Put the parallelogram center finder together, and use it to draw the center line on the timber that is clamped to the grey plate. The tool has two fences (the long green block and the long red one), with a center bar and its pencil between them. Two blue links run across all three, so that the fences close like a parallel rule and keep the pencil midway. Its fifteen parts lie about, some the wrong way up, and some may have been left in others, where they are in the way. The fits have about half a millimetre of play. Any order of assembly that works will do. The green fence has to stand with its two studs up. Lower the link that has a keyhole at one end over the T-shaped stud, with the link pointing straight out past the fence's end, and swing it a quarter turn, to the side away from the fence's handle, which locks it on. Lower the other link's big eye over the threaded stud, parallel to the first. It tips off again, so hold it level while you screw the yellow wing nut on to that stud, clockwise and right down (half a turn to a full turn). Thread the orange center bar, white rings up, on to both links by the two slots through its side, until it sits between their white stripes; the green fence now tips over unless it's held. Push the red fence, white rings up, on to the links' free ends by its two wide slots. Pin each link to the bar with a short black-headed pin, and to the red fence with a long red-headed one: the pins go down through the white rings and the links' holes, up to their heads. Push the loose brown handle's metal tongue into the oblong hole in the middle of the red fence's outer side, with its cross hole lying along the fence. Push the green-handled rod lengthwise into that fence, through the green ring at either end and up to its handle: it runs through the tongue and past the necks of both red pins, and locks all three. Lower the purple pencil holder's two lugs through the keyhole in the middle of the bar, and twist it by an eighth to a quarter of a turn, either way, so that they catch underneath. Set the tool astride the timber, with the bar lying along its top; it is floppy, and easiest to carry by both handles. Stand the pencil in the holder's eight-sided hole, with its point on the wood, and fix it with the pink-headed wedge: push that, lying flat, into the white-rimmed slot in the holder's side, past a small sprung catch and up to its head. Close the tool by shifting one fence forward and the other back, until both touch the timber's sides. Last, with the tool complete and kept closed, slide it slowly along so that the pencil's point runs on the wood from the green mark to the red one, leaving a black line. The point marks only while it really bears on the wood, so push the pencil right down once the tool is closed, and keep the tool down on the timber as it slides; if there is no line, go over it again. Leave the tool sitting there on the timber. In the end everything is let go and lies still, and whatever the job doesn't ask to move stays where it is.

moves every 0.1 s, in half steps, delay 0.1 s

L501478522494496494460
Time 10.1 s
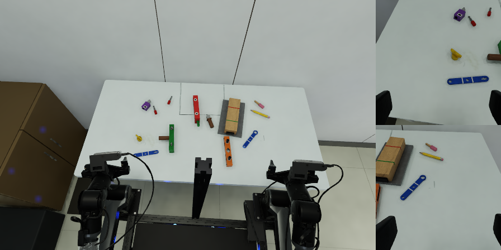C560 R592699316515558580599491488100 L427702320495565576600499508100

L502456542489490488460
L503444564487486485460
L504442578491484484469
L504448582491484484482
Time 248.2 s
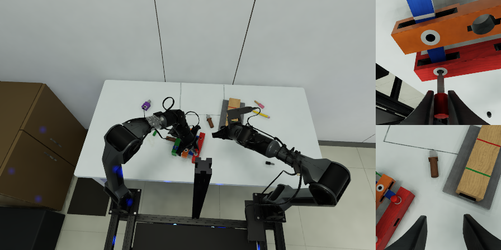C560 R542710359489583555598501520037 L509734343541587472556500583014

L500514500
L500516500
L500518500
L500518500
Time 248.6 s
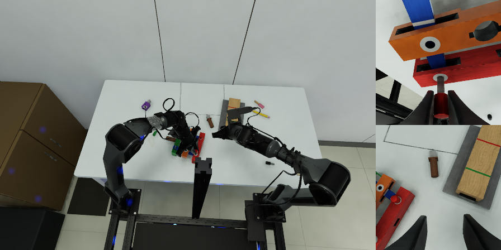C560 R542710359489583555598501520037 L509736343542586472556500583014

L500518500
L500518500
L500518500
L500518500
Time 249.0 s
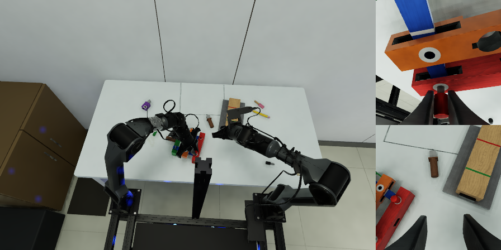C560 R542710359489583555598501520037 L509740343542586472556500583014

L500518500
L500512500
L500508500
L500508500
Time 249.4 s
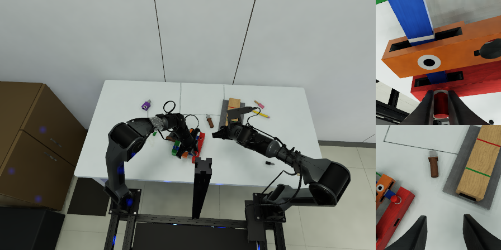C560 R542710359489583555598501520037 L509741343542586472556500583014

L500508500
L500508500
L500508500
L500500500
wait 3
R498506500495502512500 L500500500500500500514
R494512500489504527500 L500500500500500500512
R494522500488508537500 L494486504500500500506
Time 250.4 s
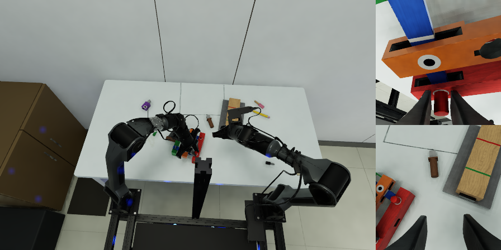C560 R542710359487583554598504518037 L509741343542586471556500583022

R498530498486510541500 L486470509
R508538498488514541500 L479454515
R516540497492518538500 L473438519
R522542499496522534500 L463428532502494498500
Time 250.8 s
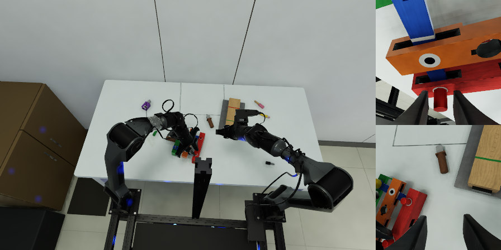C560 R543715359472583549596527509037 L508738344542586472555500583025

R528542501499524528500 L454426540500486500500
R526534501501520522500 L458438538500486500500
R532534500503524516500 L456444544500484500500
R540538500503528512500 L452448550500480500500
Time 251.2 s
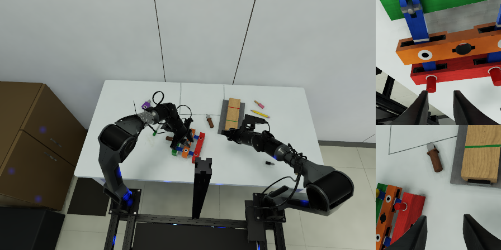C560 R548722359466579551591541497037 L502730351545586476548499588025

R540536500502526510500 L456452548500482500500
R550542500502532508500 L458456548500480500500
R560548499502536508500 L460458546500476502500
R546538500502528504500 L469466532500482502500
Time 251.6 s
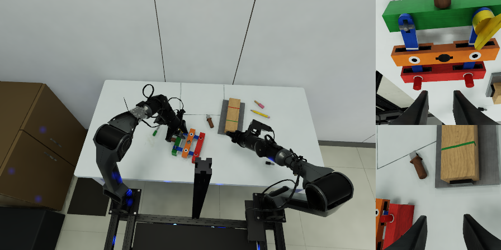C560 R555728359471576558587546483037 L496725360548586481537500593025

R552542497500530504500 L481472515502492502500
R560548497500536504500 L488480503
R550540496500530502500 L492482498
R558540493500532498500 L492482498
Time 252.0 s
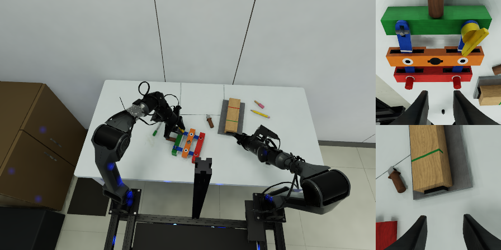C560 R563734359479575563582548469037 L494723363549586485531500595025

R568542493502534494500 L492482498
R558536493500526492500 L492482498
R560536491499526484500 L494486498
R566538491499526478500 L496492500
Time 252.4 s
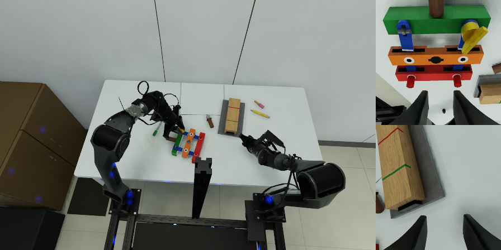C560 R572739358492575566577547456037 L493722363548586485532499595025

R575538486498530468500 L498496500
R571534485498526466500
R551522488497516472500
R545518488495514472500
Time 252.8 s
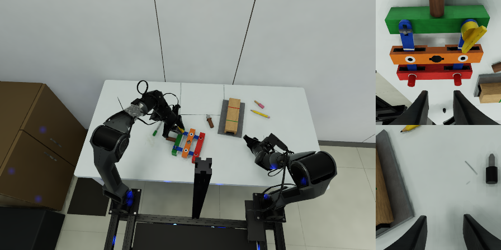C560 R582744358512574566575537445037 L493721362548586485532499595025

R539516486495512470500
R537512488495512470500
R534506492497512470500
R528502497497510472500
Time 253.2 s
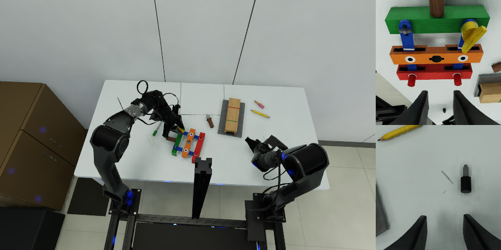C560 R588746356527573562575524438037 L493721362548586485532499595025

R526500497495508472500
R522500495495506478500
R522498493495508474500
R522496493494510468500
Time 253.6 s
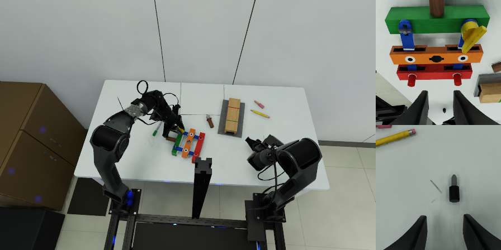C560 R591746356539570559575514435037 L493721362548586485532499595025

R520496495495510470500
R516496493495508480500
R510498494497502488500
R506500496498500492500
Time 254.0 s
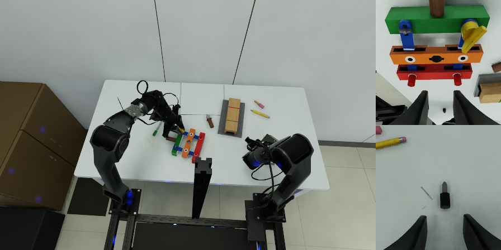C560 R593745356550566556572504431037 L493721362548586485532499595025

R506502496
R506502496
R504500498
hold
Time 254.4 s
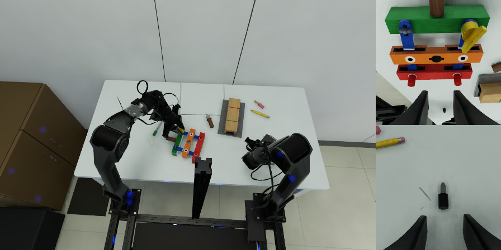C560 R594745356551565556573502431037 L493721362548586485532499595025

hold
hold
hold
R512514509
R523524521500502500500
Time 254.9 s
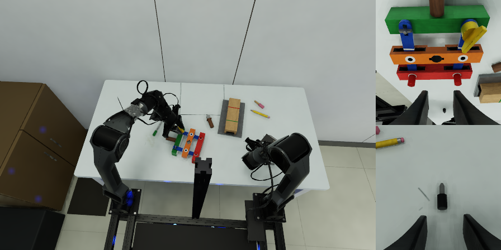C560 R594745355552565555573500431037 L493721362548586485532499595025

R519522521
R515520523
R513520523
R511518521
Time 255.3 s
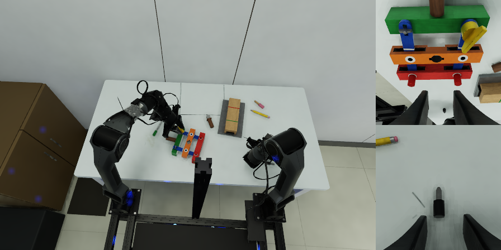C560 R598749358553565554572499431037 L493721362548586485532499595025

R509516520
R509512518
R509512516
R509510516
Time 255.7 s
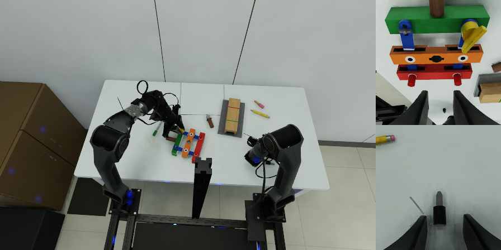C560 R600752360553565554572499431037 L493721362548586485532499595025

R509510516
R505506512
R505504512
R505504512
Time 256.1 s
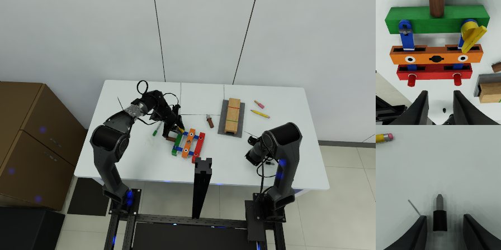C560 R601754362553566554572499431037 L493721362548586485532499595025

R504502510504502502495
R502500508504502502495
R500498506
R500498506
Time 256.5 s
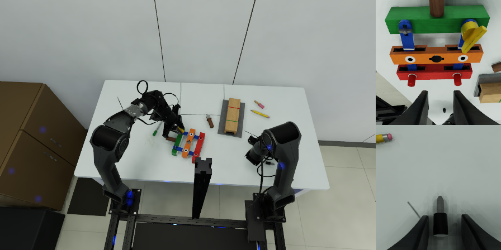C560 R601754362553565554572499431033 L493721362548586485532499595025

R500498504
R500498504
R500500504502500502494
R500500504502500502494
hold
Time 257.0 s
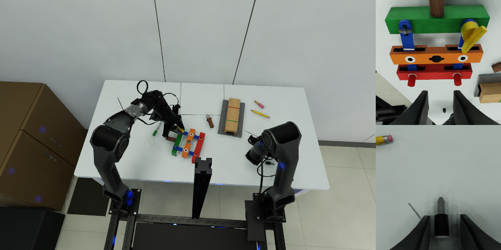C560 R601754363552565555572500431029 L493721362548586485532499595025

hold
hold
hold
R500500500500500500473
